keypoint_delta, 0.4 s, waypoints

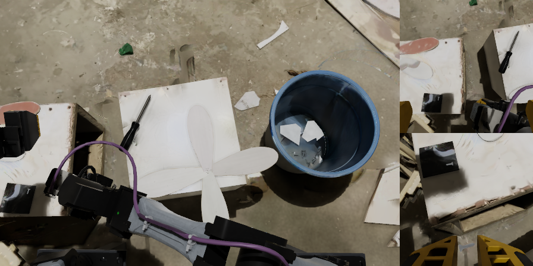R -299 780 34, -72 68 16, 31 11 95, 13. L -328 503 131, 0 89 46, 100 0 0, 93. Camera 1174, 0 97 22, 100 0 0

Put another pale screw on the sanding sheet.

R394557491462441485448435478 L500500500
